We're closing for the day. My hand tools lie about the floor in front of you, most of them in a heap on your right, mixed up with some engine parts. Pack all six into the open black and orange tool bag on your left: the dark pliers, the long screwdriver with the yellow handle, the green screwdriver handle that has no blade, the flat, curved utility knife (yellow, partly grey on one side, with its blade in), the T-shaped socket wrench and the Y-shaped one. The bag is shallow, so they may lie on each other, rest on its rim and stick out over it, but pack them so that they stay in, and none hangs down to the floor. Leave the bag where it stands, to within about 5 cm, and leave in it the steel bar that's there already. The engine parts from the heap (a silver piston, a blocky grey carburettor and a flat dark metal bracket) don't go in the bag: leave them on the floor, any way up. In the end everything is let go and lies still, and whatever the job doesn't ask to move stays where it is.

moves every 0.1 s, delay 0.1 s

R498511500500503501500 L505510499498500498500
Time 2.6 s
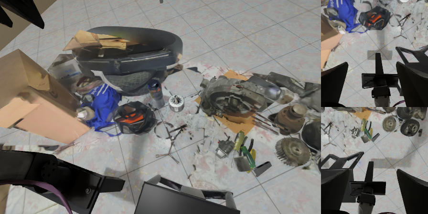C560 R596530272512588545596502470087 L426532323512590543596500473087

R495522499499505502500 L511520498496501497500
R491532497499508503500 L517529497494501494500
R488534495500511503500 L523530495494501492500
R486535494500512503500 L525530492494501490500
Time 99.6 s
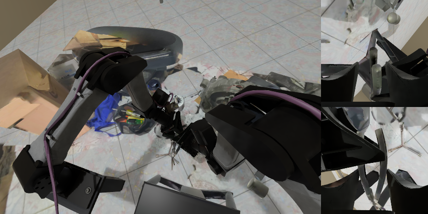C560 R497656292453572551558569457050 L502661297569566472570429505039

L506500504501500499471
R501500501 L504501504502500500488
R502500501 L504501505502500500488
R501500501 L503501505502500500488
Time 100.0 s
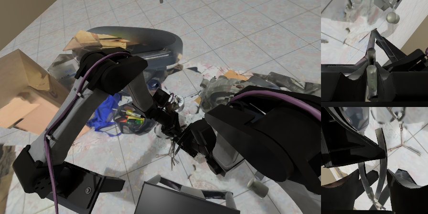C560 R497656291453572551559568457050 L503661297570566471570428505013

R501500501 L503501505
R502500501 L503501505
R501500501 L503501505
R501500501 L503501505
R502500501 L503501505
R501500501 L503501505
R501500501 L503501505
L502501504
L502500503
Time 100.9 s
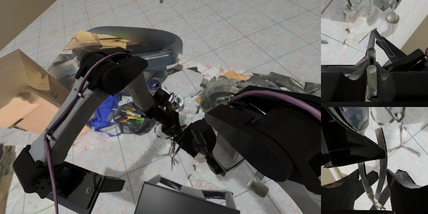C560 R497656292454572551559568457050 L503661297570565471569428504013

L502500503
L502500503
L502500503
L502500503
L502500503
L501500503
L501500502
hold
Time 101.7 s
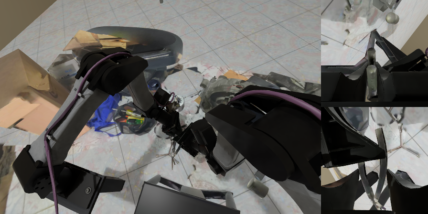C560 R497656292454572552559568457050 L504661298570565471569428504013

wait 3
R499500498
R499500498500500501528
R499500498500500501528
R499500498499500501524
R506507496498501496500 L500496495497501498490
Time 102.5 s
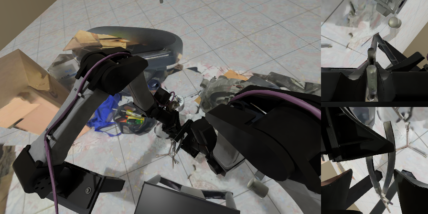C560 R495654293450569552556572458076 L504663300568568475571430502013

R507508497499501495500 L500495493496501497490
R507508498499501495500 L500495493496501497490
R508508498499501495500 L500495493496501497490
R508508498499501495500 L500495493496501497490
R508508498499501495500 L500495493496501497490
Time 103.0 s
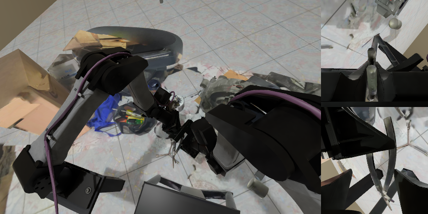C560 R495654292449569551555572458077 L504663300568569475571430502013

R514500492499501495500 L500495493496501497490
R519491486500501495500 L500495493496501497490
R528484480500501494500 L490486496496502498490
R535482480500502493500 L480478500496502498490
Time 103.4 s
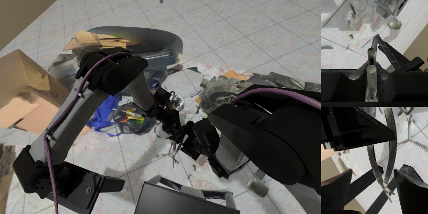C560 R496650289447569550555573458077 L504663300568569475571430502013

R545488482500503493500 L476473504501505499490
R550494485500502492500 L479468514508508499490
R552499484500501491500 L486466521514511498490
R551500484500500492500 L490471520517513499490
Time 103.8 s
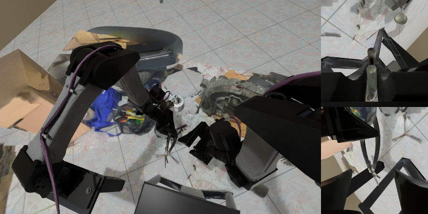C560 R507642284448568551552573456077 L496660300564572472575434502013

R550499483500499492500 L488478517517513500490
R550499483500498492500 L486483513516513502490
R537502486501497492500 L489486510512510501490
R536503484501497492500 L489485511512509502490
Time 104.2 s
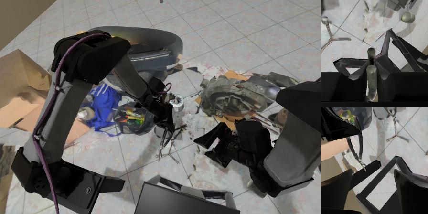C560 R520638282449568553552573456077 L493656305558578476576437483013

R540503481499497492500 L489484511512510502490
R548500481499498493500 L488482514514511503490
R536502484500498493500 L491483512511508501490
R532503482500496493500 L488483514514510503490
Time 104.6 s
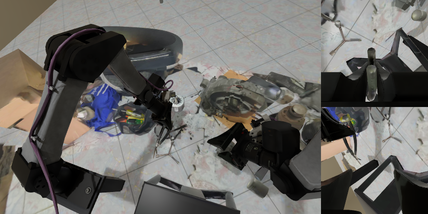C560 R532635280450568554551574456077 L490654308553582480576443469013

R534503478498496493500 L483483515516512505490
R529504482498497493500 L480481518520515507490
R518506487500497493500 L480480521522516508490
R507510486499496494500 L479480522523517509490
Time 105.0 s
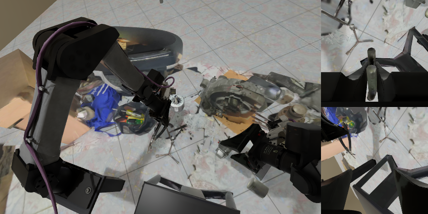C560 R540633278450568554552573456077 L486652312546588487576454453013

R505512486497497494500 L478482521523518509490
R506512487496498494500 L477483520522518510490
R506513487496499494500 L476483520522518510490
R507513487496500494500 L478483522523518510490
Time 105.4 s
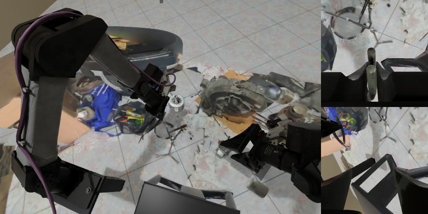C560 R540632277448567554553574459077 L480649318536593500570473434013

R507512488496500494500 L479482523524518510490
R507512488496500494500 L480482523524518511490
R507512488496500494500 L479483522524519512490
R507513488496500494500 L479484522523519512490
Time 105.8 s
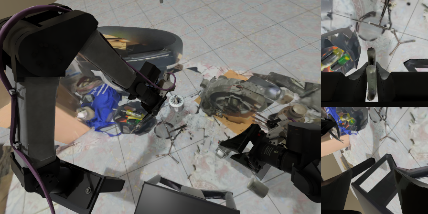C560 R540632277448567554553574459077 L474647325529594516560495420013

R507513488496500494500 L478484522523518512490
R507513488496500494500 L478484522523518513490
R507513488496500494500 L478484521523518513490
R507513488496500494500 L478485521523518514490
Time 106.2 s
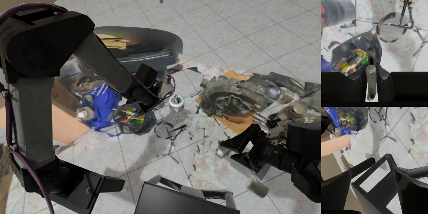C560 R540632277448567554553574460077 L470645331525592532546518413013

R507512489496500494500 L477486521523518514490
R506510492497501495500 L477488521523517515490
R505508494497501496500 L476491519522517515490
R504507496498502497500 L473498516521517517490
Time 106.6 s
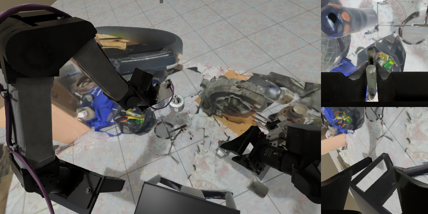C560 R541633276450569552556572460077 L467642338525583550529543415013

R504506497498501498500 L469508512519516519490
R503505497498501498500 L466517507517515520490
R503505496498501498500 L467519506517515520490
R503505496498501498500 L470521507517515520490
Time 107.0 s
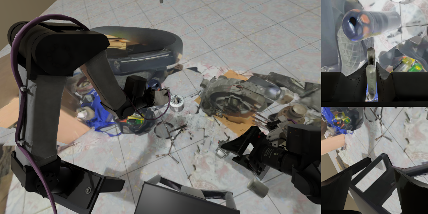C560 R541634275450569552557572460077 L463643345527570566512566426013

R503505497498502498500 L473521506515514519490
R503505497498502499500 L477518503511511517490
R503505497498502499500 L485514502507508513490
R503505497498501499500 L493509505505506509490
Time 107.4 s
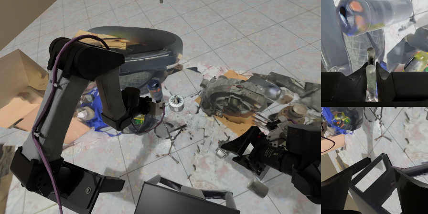C560 R541634275450569552557572460077 L456650346527563573495576436013

R503505497498501499500 L496507506504504506490
R502505497498501499500 L496507505504503504490
R502505496497501499500 L495507504503503504490
R502505495497501499500 L495508502502502504490
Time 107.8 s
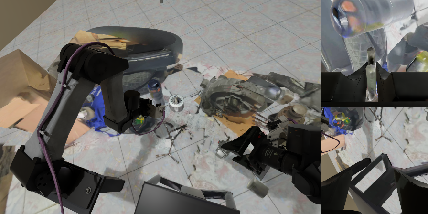C560 R541634276450569553557572460077 L455653347527561574490578439013

R502505495497501499500 L495507503502502503490
R502505496 L496505503503502503490
R502505497 L496502503502502503490
R502505496 L496500502501501503490
